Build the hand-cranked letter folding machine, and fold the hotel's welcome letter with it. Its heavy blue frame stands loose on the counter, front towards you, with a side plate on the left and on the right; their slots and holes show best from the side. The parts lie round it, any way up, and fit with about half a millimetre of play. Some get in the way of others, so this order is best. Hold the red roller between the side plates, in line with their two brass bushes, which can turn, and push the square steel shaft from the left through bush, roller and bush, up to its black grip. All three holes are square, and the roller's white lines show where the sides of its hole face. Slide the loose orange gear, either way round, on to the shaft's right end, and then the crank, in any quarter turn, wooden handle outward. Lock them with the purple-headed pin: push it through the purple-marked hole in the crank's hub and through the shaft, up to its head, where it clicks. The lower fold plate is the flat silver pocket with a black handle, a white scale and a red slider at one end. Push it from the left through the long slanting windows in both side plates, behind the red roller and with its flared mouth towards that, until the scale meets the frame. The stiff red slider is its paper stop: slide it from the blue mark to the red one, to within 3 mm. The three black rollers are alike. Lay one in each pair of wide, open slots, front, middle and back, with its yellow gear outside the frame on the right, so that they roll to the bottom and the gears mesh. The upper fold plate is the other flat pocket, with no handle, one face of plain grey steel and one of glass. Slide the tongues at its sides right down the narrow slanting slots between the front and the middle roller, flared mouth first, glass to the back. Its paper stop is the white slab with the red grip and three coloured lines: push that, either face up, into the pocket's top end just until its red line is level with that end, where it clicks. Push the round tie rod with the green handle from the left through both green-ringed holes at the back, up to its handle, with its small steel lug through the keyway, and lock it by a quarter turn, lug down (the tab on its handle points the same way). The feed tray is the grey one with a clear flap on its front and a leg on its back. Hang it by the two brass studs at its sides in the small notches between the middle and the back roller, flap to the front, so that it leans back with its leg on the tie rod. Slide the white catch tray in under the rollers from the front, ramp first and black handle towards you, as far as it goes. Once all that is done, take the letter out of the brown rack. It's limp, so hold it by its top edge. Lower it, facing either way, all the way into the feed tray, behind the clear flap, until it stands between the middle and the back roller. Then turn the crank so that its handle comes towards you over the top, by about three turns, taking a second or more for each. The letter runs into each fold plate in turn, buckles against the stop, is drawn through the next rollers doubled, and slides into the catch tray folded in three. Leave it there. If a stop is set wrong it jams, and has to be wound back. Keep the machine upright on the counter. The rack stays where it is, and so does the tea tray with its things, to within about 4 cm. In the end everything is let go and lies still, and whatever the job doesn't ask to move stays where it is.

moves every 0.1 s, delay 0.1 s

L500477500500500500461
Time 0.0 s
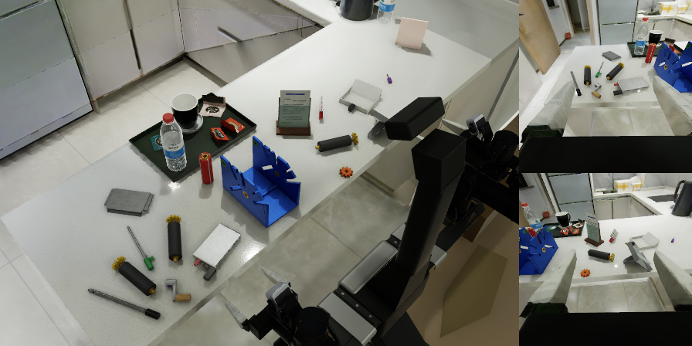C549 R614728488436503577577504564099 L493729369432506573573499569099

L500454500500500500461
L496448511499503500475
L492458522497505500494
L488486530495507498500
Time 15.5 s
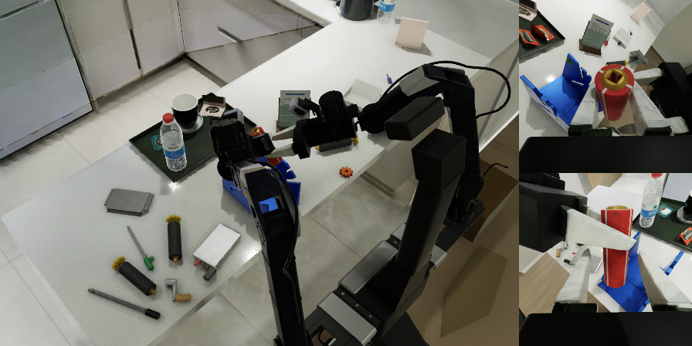C549 R504722464407537506513516598060 L502718468537538585584446487036

R493502502
R495502502
R497501502
hold
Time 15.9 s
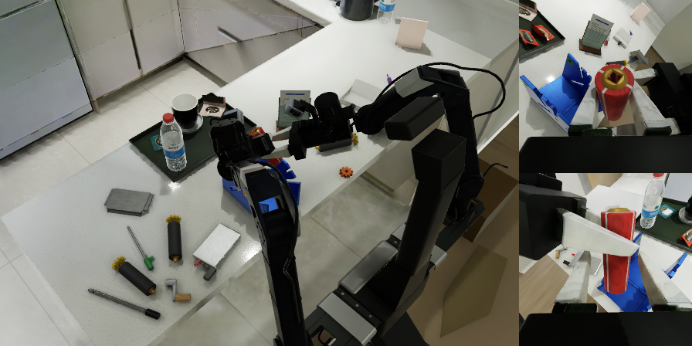C549 R502723465407537506512516598060 L502718468537538585584446487036

hold
hold
hold
R501500501500500500462
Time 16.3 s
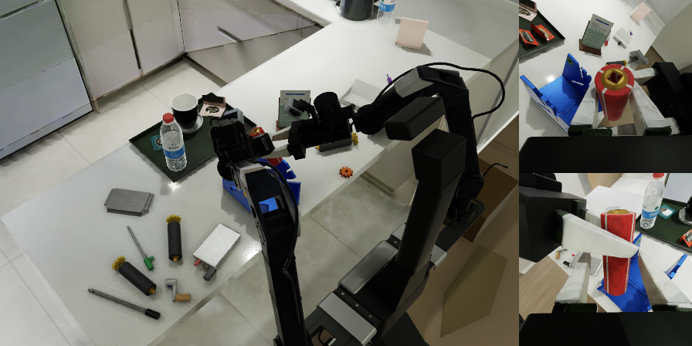C549 R501723465407537506512516598060 L502718468537538585584446487036

R500500500500499500462
R500500500500500500477
R500500499499499500487
R500500499500499500487
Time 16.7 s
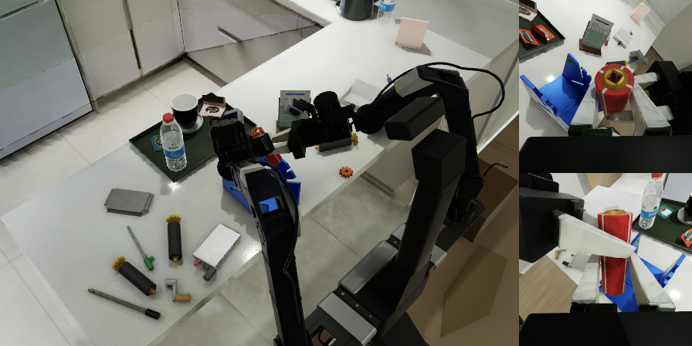C549 R502723465407537506513516598035 L502718468537538585583446488036

R500500498500499500487
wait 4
L500500500500500500518
L500500500500500500518
L500501500500500500512
R500499502 L500502499
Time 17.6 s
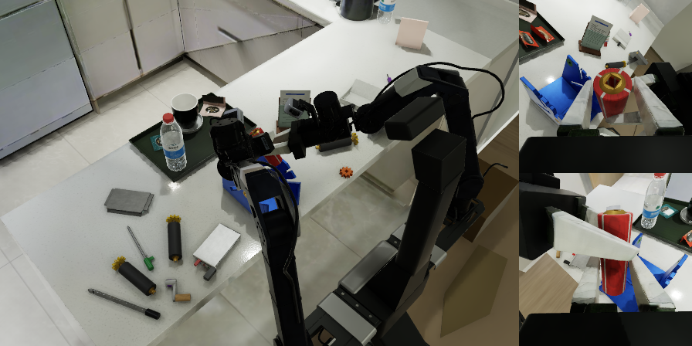C549 R502723465407537504511517598035 L502717469537537585583447487051

L500502499
hold
L496497490
L492494483
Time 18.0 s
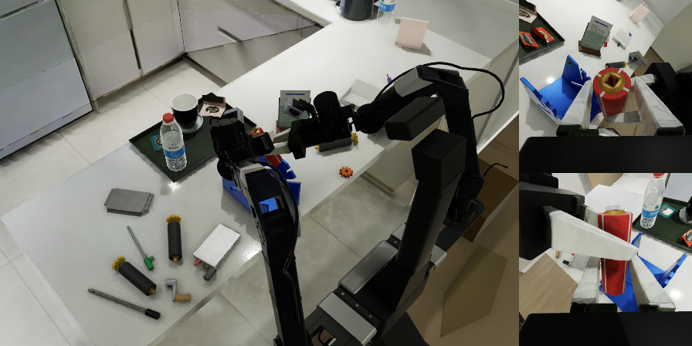C549 R502723465407537505512516598035 L502717468537537585583447486052

L490492481
L494495488
L496498490
L497498490
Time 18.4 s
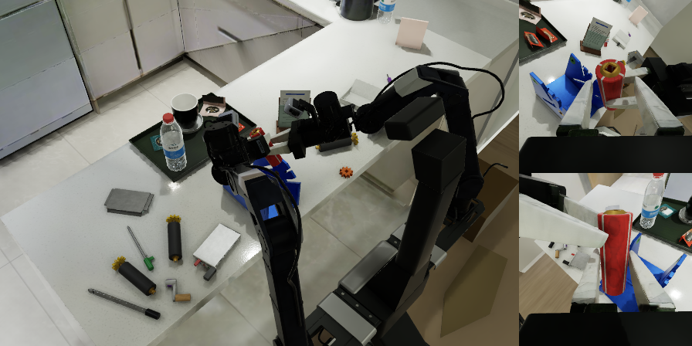C549 R502723465407537505512516598035 L499714463537536586584447486052

L495498490
L496497492
L497498492
L497499492
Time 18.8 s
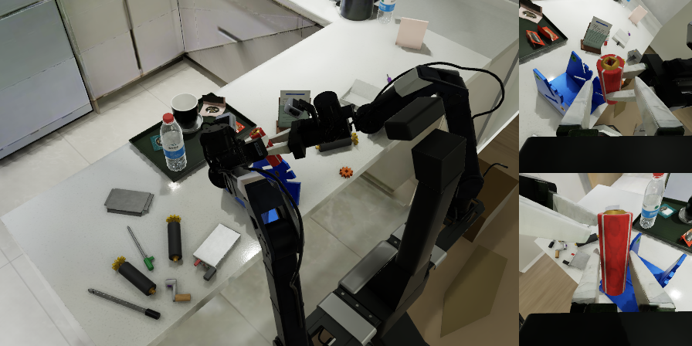C549 R502723465407537505512516598035 L498713460537536586584447486052

L497498493
L497498494
L498499496
L499500498
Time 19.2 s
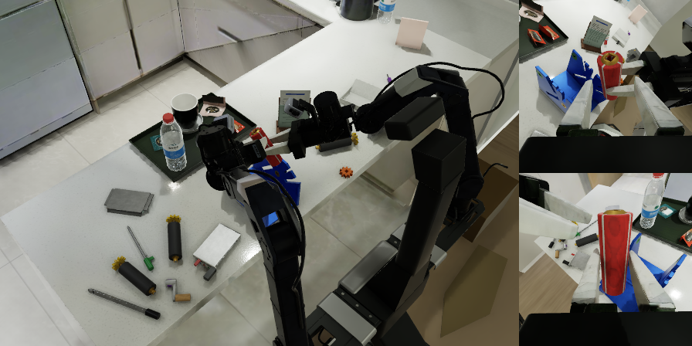C549 R502723465407537505512516598035 L497712457537536586584447487052

hold
hold
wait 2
R504506498504499497490 L492509489496495501486
R508512496509497495490 L484516479493491502486
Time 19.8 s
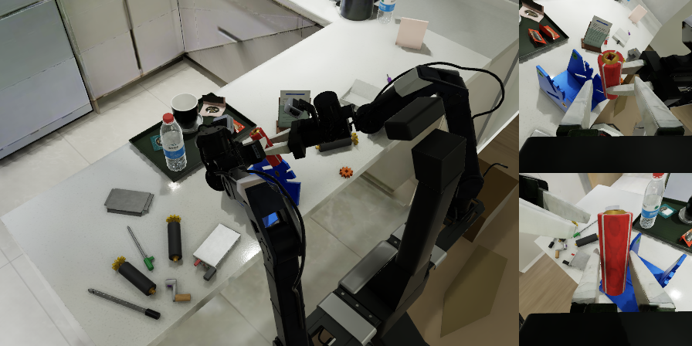C549 R502723465407537505512515598035 L496712457536537586584447488049

R510516494510496493490 L481519474492489502492
R512517494510497493490 L481519474492489501500
R512514494511497494490 L480519473492489501500
R511512493510496494490 L480519473492490502500
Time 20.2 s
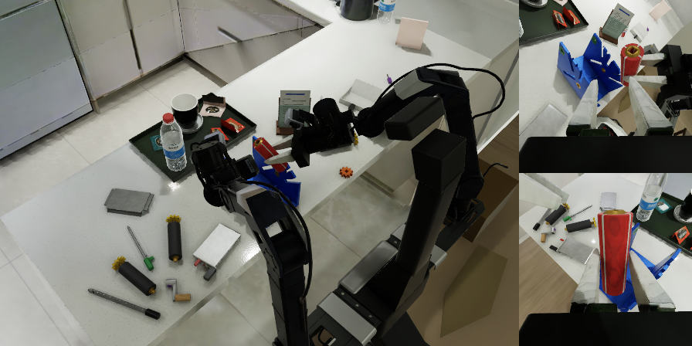C549 R506731463411546508508497600035 L488720446522548585585449507038

R511513494510496493490 L481519473492490502500
R511514495511497493490 L481519473492489502500
R511513495510497494490 L481519474492489502500
R512514494510496494490 L481518474492489501500
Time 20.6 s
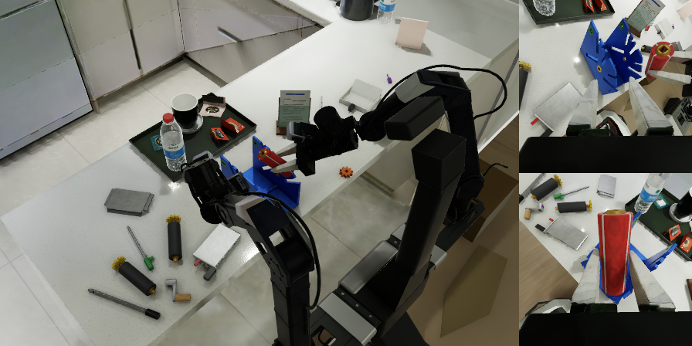C549 R509735462415552511503483599035 L481727437510556582585452523038

R512514494510497493490 L480519473492489501500
R511514494510497493490 L481519474492489502500
R511514494510496494490 L481519474492489502500
R511515495511496494490 L481519473492490502500
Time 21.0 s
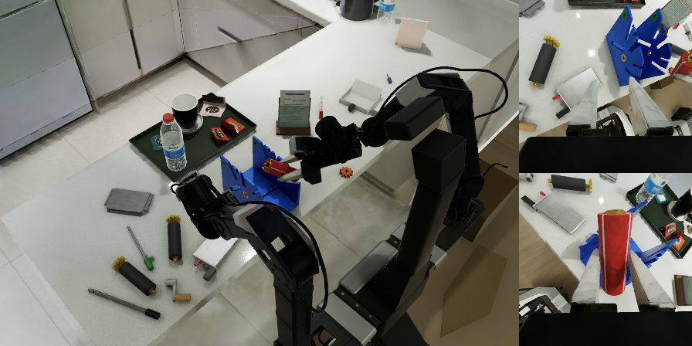C549 R513741460419557515496469595035 L474734427496565576581458540038

R511516494510497493490 L481519473492490502500
R511517493510497493490 L481519473492489501500
R511517494511496493490 L481519473492489501500
R512518494511496492490 L481518474492489502500
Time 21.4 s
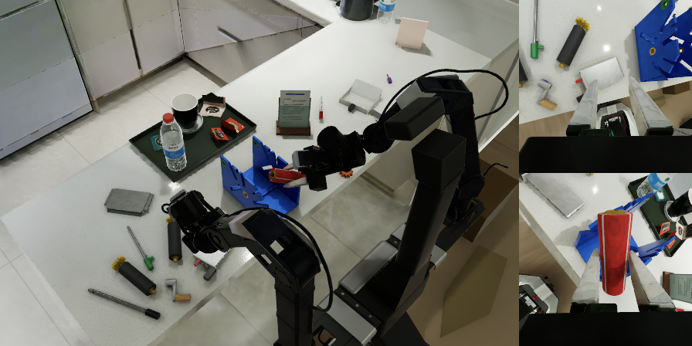C549 R517745458423560521489455589035 L466741416484573567575465556038

R512517495510496492490 L481519474492489502500
R511516494510496493490 L480520473492489502500
R511516495511497493490 L480520474492489501500
R512518494511497493490 L481520474492489501500
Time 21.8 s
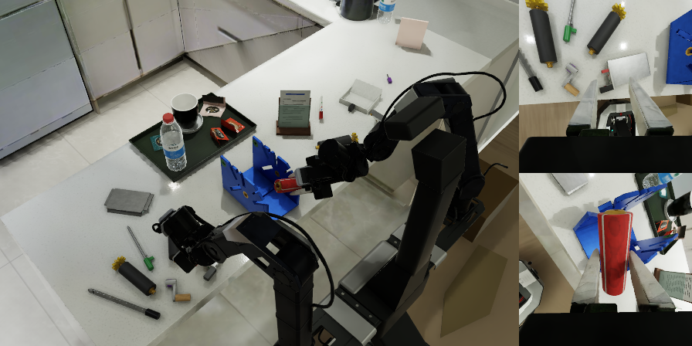C549 R520751456428564527480444580035 L459748406473579555566473570038

R512518494511496493490 L480520473492489502500
R512517494510496492490 L481519473492490502500
R509518495510496492490 L481520473492490501500
R506518495511496493490 L481520474492489501500
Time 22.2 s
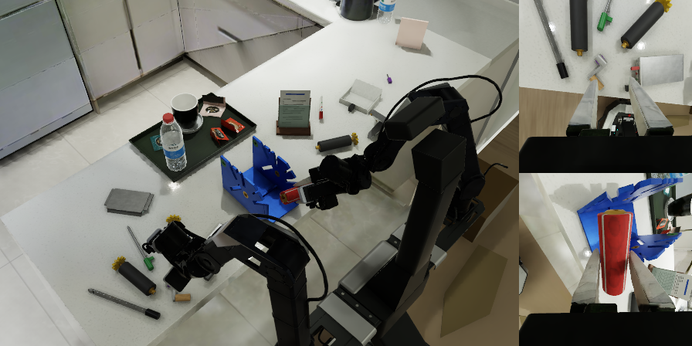C549 R525758454433566534469434568035 L450757394463584541555484582038

R504518496510497494490 L482519476492490501500
R503512496506498496490 L489512484495494501500
R497512498505499497490 L491510487496495501500
R493513500505499497490 L491510487496494501500
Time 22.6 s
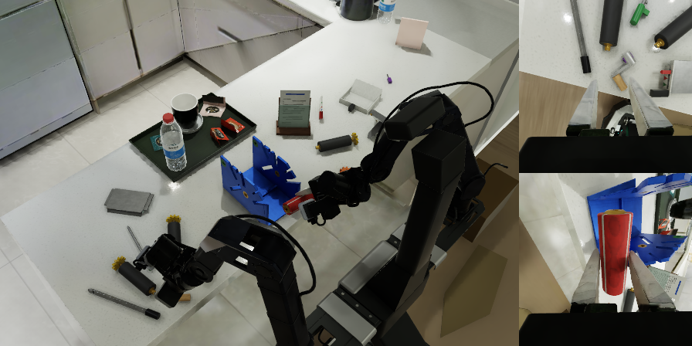C549 R526763453436567539463429560036 L445762387459586530547491588038

R491513499505498497490 L491510488496494501500
R493513499504499497490 L493508490497496500500
R494510499503499498490 L494506492498497500500
R496508500503499499490 L494505493498497501500
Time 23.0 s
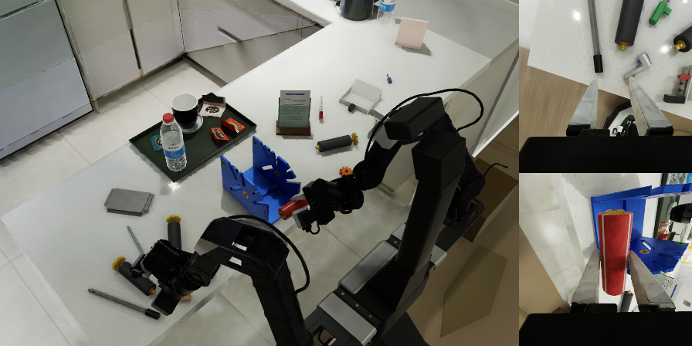C549 R523768452438567541459427555036 L442764383456587524542496591038

R497507500503499499490 L494505494498497501500
R496506499 L495505494498497500500
R495505499502500499490 L495505493498497500500
R496505500 L495504494498498500500
